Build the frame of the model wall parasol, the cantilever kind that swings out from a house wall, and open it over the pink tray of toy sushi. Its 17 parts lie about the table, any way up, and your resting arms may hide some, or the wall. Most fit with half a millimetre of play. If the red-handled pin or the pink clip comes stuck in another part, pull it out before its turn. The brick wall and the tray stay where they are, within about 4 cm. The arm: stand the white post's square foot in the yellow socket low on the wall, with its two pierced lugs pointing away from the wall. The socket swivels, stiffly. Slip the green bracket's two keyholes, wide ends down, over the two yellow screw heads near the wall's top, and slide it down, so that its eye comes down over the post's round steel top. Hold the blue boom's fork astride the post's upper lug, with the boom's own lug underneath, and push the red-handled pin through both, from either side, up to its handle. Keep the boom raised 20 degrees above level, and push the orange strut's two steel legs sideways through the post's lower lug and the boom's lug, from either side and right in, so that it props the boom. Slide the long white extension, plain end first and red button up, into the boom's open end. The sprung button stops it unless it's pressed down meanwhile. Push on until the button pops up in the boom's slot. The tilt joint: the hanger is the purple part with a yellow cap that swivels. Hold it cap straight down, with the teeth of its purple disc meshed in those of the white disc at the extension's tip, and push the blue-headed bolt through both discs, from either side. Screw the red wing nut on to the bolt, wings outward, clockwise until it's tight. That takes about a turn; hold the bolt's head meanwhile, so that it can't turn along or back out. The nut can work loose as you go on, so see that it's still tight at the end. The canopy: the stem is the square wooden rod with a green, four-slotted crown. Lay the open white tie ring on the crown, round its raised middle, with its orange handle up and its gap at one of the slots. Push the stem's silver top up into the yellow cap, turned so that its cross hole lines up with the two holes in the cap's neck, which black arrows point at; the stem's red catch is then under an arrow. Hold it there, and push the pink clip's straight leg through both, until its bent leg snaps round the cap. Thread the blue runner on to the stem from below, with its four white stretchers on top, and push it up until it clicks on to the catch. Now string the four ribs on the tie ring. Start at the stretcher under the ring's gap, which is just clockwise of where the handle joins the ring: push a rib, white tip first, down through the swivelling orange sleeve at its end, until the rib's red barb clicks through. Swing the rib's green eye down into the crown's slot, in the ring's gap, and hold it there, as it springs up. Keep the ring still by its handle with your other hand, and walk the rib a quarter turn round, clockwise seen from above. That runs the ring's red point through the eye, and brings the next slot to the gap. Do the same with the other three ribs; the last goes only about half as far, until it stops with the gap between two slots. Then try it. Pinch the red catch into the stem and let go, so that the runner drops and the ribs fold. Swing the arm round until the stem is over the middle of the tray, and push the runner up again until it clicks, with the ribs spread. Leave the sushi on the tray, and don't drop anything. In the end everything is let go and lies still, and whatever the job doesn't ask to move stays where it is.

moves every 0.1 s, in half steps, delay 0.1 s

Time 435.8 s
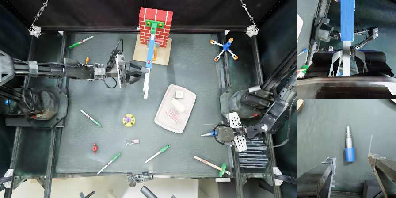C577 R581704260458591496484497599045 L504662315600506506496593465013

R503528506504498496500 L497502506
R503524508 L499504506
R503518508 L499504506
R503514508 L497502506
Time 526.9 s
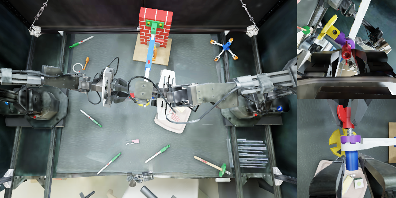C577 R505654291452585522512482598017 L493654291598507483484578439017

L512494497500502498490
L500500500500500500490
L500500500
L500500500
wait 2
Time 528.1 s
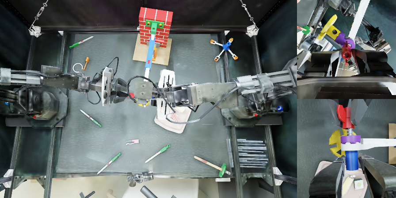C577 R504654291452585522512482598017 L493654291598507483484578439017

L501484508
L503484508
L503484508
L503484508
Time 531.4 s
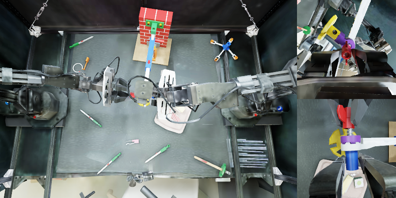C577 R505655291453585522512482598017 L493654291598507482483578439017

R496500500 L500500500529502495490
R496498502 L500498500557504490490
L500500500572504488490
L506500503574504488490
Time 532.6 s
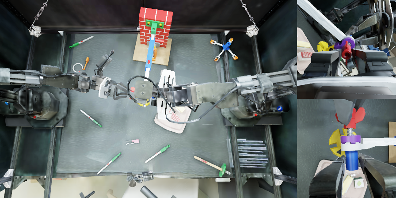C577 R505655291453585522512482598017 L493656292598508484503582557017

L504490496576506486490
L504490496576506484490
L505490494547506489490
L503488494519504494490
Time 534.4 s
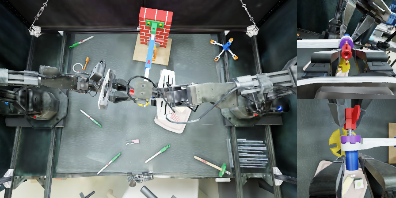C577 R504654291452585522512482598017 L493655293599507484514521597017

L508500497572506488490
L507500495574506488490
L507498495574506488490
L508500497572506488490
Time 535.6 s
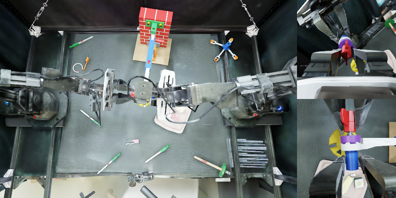C577 R505655291453585522512482598017 L495654293599507485516434573017

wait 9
L500500498526502497490
L500500498553504492490
L500502498568506489490
L500504498570506489490
L500502498568506489490
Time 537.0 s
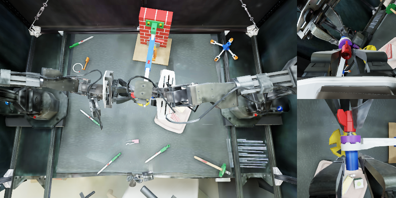C577 R504654291452585522512482598017 L495654293599507485512409540017

L500502498568506489490
L500506496570506489490
L502506498570506489490
L502508496567506491490
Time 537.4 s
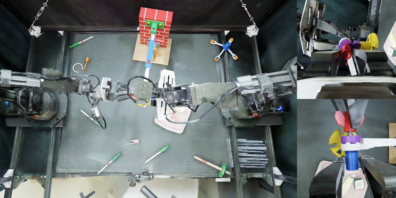C577 R504654291452585522512482598017 L494653293599506484505400494017

L502508500567506491490
L500506498569506491490
L500506498572506490490
L500510500571506492490
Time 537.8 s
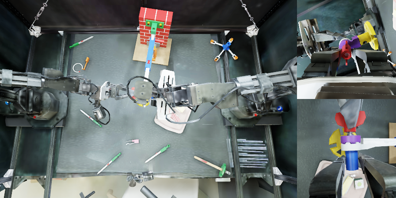C577 R504654291452585522512482598017 L495653292599506484497413451017

L500510500569506491490
L504510498571506492490
L506512499571506492490
L508512499573506492490
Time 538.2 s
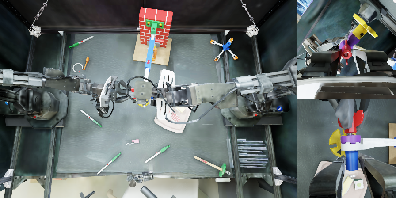C577 R504655291452585522512481598017 L495653292598506484490444417017

L510510499574506490490
L512512499573506492490
L510510501571506492490
L508510503571504492490
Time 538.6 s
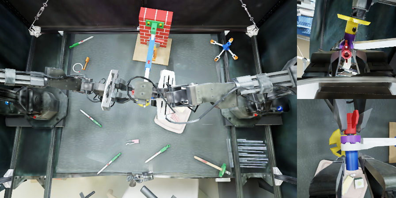C577 R505655291453585522512482598017 L495654291598506483484489402017

L506510503571504492490
R498496502 L506508505545502495490
L506508505518502500490
L506510505
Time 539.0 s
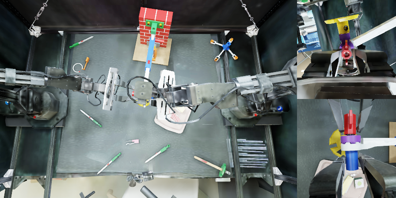C577 R505655291453585522512482598017 L495654291598507483482520404017

L505510507
R498496502 L500500500500500500490
L500500500
hold
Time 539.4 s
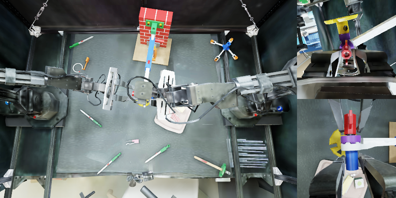C577 R505655291453585522512482598017 L495654291598507483482521404017

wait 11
L498502502500500500540
L496502500500500500540
L498502500500500500534
R504504496 L498502502498500500514
R504502496
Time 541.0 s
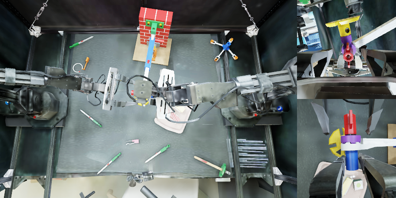C577 R504654292451585522512481597017 L495654291598507483482521404056

R504504496
R504504496
R505502494
R504502496
R504504496 L500504504
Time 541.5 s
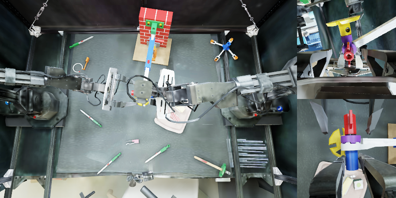C577 R504654291452585522512481597017 L495654291598507482481521404056

R502502496 L500502502455496507500
L500502502412494515500
R502502496 L500502504387492518500
R502504496 L500502498383492520500
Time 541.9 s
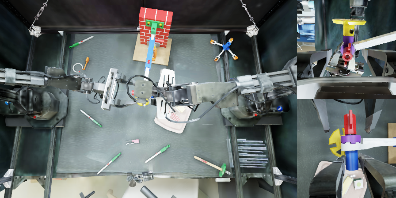C577 R504654291452585522512482597017 L495654292598506483485476404056

L500500496381494520500
R500504496 L500502496379494519500
R500504496 L498498496381492518500
R500504498 L498498496381492520500
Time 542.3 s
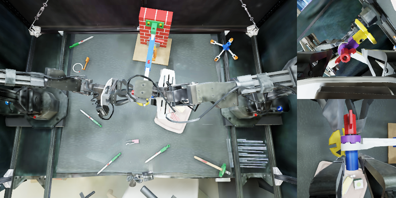C577 R504654291452585522512482597017 L495654292598506483496415448056

R500504496 L498496496379492519500
R500504496 L500494498379492519500
R500506498 L502494498381492518500
R500502496 L500492498381492518500
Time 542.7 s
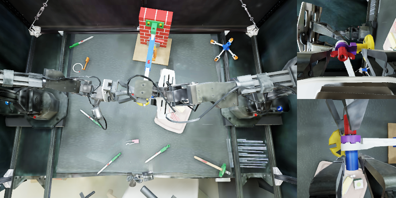C577 R504654291452585522512482597017 L495655292598506484510403523057

R500504496 L502490496381492518500
R500504498 L504490498381492518500
R500504498 L504490498381492518500
R500504498 L504488500382492516500
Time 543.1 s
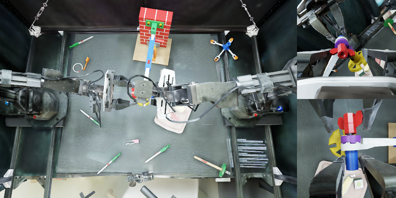C577 R504654291452585522512482598017 L495655292598507484517450585057

L504488502429494508500
L506488505474498501500
R500504498 L505486507
R500504498 L506486505
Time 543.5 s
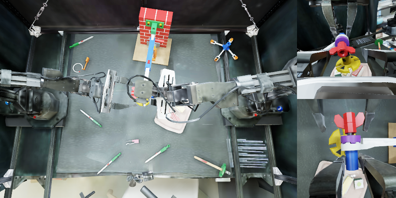C577 R504654291452585522512482598017 L495656292598507484517479596057

R500504498 L506484505
R500504498 L506482505
L506486505
R500504500 L506484505
R500504498 L506486503
R500504498 L506486505
L506486505
L506486505
L506486505
L506486505
L506486505
L506486505
L506486505
L506486505
L504490504
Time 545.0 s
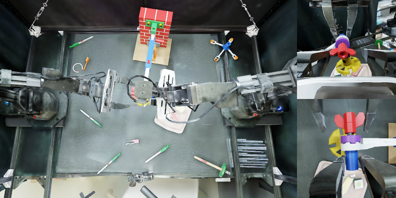C577 R504654291452585522512481598017 L495655292598507484517479596057

L504490504
L504490504
L502492504
L504490504
L504490504
L503492506
L503492506
L504490504
L505478511500498496500
L508470521501496494500
L508470521501496494500
L506474519
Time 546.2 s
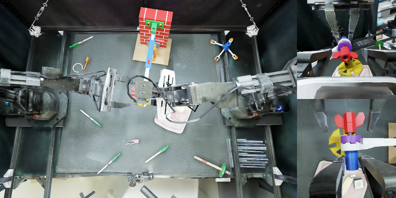C577 R504654291452585522512482598017 L496653293599505484516478596057

L503482510
L501486506
L502492504
L500500500500500502500
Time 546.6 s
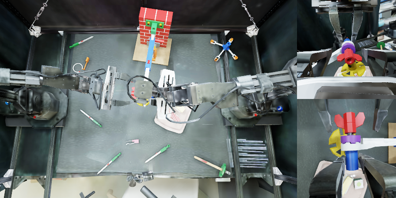C577 R504654291452585522512482598017 L496652294599505485516479596057

L500504498
L498506498
hold
L498504498
L500506500
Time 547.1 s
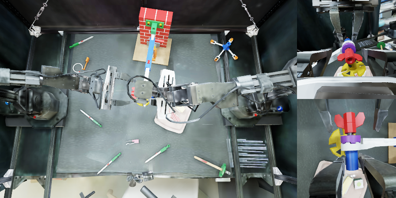C577 R504654291452585522512482598017 L496652294599505485516479597057

L498506498
L500504498
L500504498
L500504498
hold
L500504498
L500504498
L500504498
L500504500
hold
L500504498
L500504498
L498506498
L500504498
L500504498
L500504500
hold
L500504498
L500504498
hold
L500504498
L500504498
L494508495
L490510495
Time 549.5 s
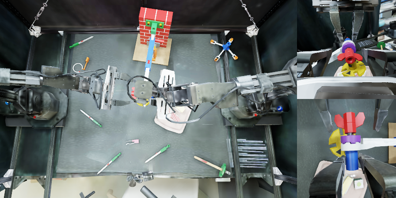C577 R504654291452585522512482598017 L495653294599505485516479596057

L490508495
L488502495
L484498496
L480498498
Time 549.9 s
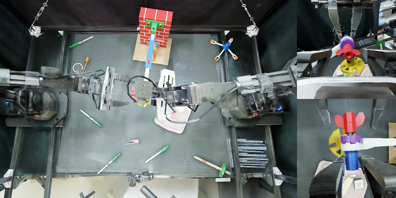C577 R504654291452585522512482598017 L494654294599506485516479596057

L482498498
L484498502
L483496504
L481498506
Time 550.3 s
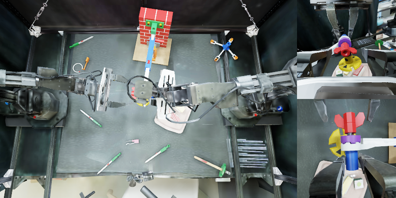C577 R504654291452585522512482598017 L491654293599506484517478596057

L483498508
L489500509
L495500508
L497500508457496507500
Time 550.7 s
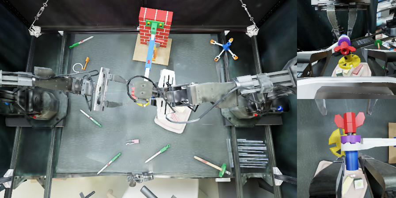C577 R504654291452585522512482598017 L489654293599505484517478596057

L497502506414494515500
L499500508391492519500
L499498508387492518500
L501496508387492518500
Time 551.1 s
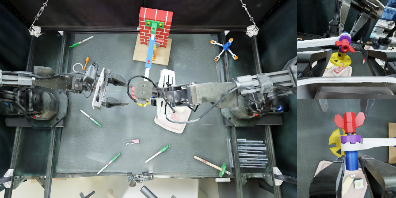C577 R504654291452585522512482598017 L488655293598507484512542590057

L501492506388492516500
L503496506389492518500
L503494506389492518500
L509496507432494511500
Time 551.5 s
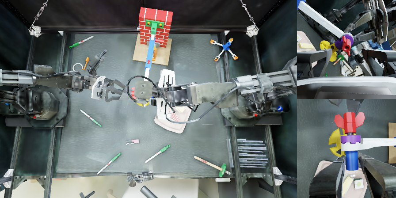C577 R504654291452585522512482598017 L488655292598507483499593537057

L515496506474496503500
L522494504
L520494500
L521494496
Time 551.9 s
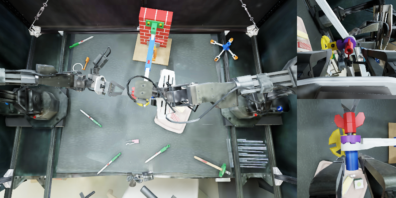C577 R504654291452585522512482598017 L490656294599508485496597525057

L521494496
L523494496
L519492496
L517496494
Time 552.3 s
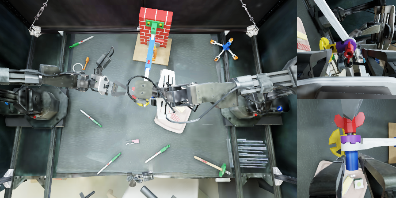C577 R504654291452585522512482598017 L493656293599508485496597525057

L519494494
L517494496
L511494495
L506492497
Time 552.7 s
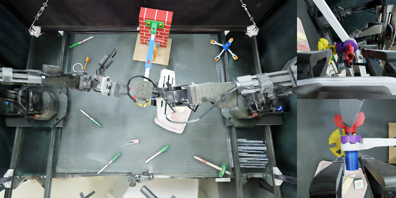C577 R504654291452585522512482598017 L494656293599508485496597525057

L504492498
L504492498
L504492496
L504492496
L504492496
L504492496
L504492496
L504492496
L504492496
L504492496
L504490496
L504492496
L504492498
L506490499
L504492496
L504492498
L504492496
L504492496
L504492496
L504492496
L504490498
L504494498
L502496498
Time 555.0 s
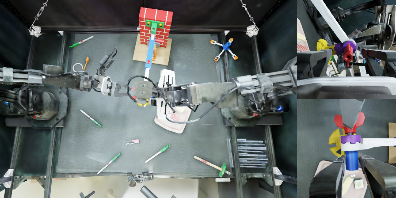C577 R504654291452585522512482598017 L495655293599507485497597526057

hold
hold
L502496498502502498460
L502496498502502498460
L502500498502502500460
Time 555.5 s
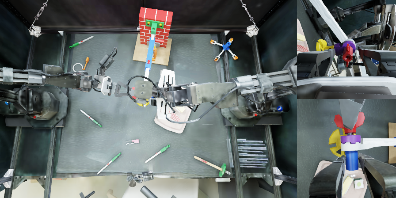C577 R504654291452585522512482598017 L495655293599507484497596526025

L502498500500500500475
L500504502500500502484
L500502502500498502484
L500504504500498502484
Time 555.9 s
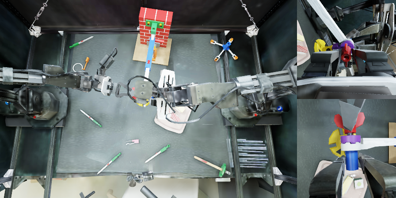C577 R504655291452585522512482598017 L495655292598507484498596527017

hold
hold
hold
L500504502
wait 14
L500500500529502495490
L500500500559504490490
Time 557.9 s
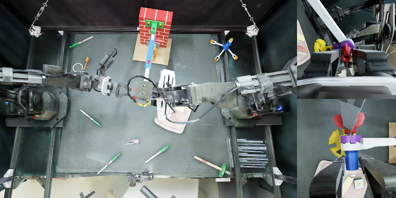C577 R504655291452585522512482598017 L495655292599507484498595532017

L504502500576506488490
L506502499578506488490
L510500499578504486490
L508498501578504486490
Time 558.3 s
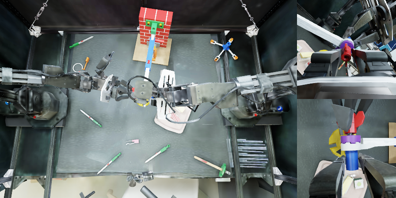C577 R504655291452585522512482598017 L495655293599506484506571570017

L506500501576504488490
L502500500576504488490
L500498500578504488490
L500500500578506488490
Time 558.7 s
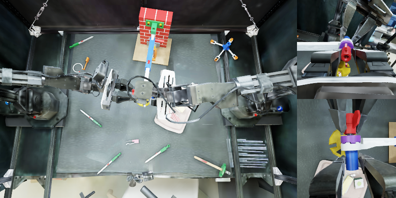C577 R505655291453585522512482598017 L496654293599506485514520597017

L498502500576506488490
L498500502576504488490
L498500500576504488490
L498502500576504488490
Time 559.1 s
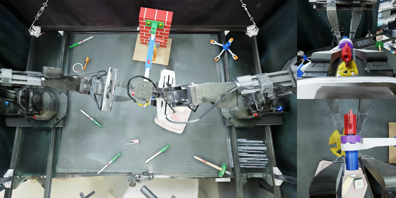C577 R504655291452585522513482598017 L496654293599506484517468593017

L498500498576506488490
L498500498574506488490
L502504500574504488490
L506502499576504486490
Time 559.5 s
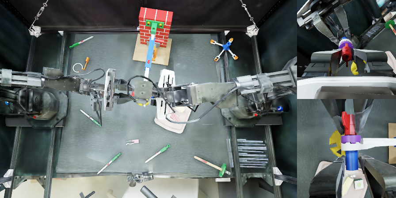C577 R504654291452585522513482597017 L496654293599506484515425565017

L504504496574506488490
L500500498574506488490
L500502500545504493490
L500502498514502498490
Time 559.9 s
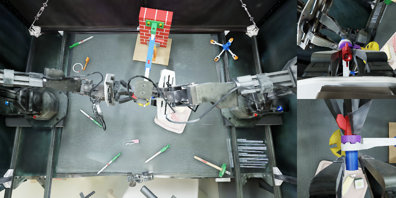C577 R504655291452585522513482598017 L496654292598506484510403524017

hold
L498504500
L500500500500500500490
L500500500
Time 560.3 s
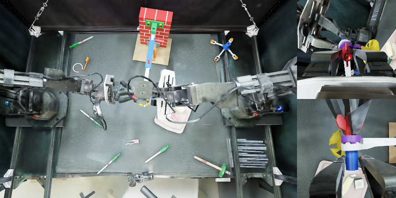C577 R504655291452585522512482598017 L496654292598506484510403523017

hold
hold
hold
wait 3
L500500498516502498490
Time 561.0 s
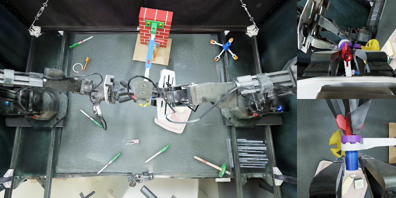C577 R504655291452585522512482598017 L496653292598506484510403522017

L500500498537504494490
L500500498549504491490
L500498500553504490490
L498502498553504492490
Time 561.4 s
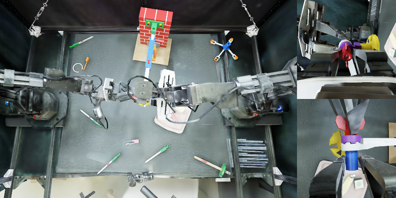C577 R504655291452585522512482598017 L496653292598506483506400496017

L496502500551504491490
L496502498551504491490
L500502500551504491490
L504502498553504492490
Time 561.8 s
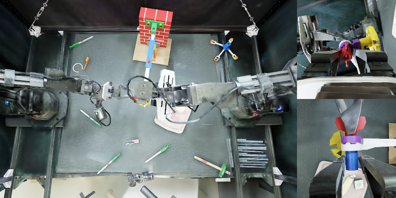C577 R504654291452585522512482598017 L496653292598506484500406465017

L506504499553506492490
L506502499553504492490
L504500498553504490490
L502500500553504492490
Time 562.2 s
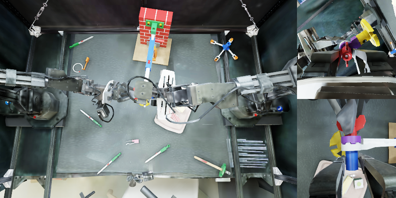C577 R504655291452585522512481598017 L497654292598506483494423437017

L500500500500500500490
L500500500500500500490
hold
L500500500508500499490
